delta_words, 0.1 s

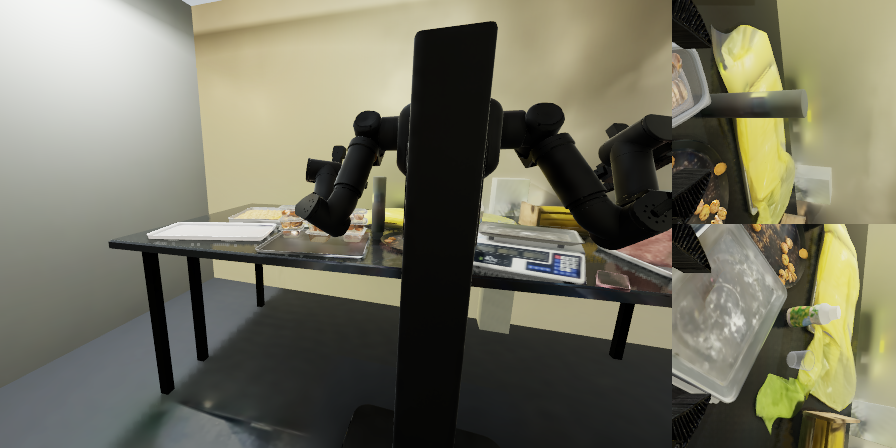R 820 103 1008, -7 57 82, 100 3 6, 105. L 87 114 1350, 49 23 84, 86 1 -51, 105. Camera 391, 0 21 98, 100 -1 0

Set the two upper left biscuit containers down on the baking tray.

L left 36 down 21 near 8 ccw 3
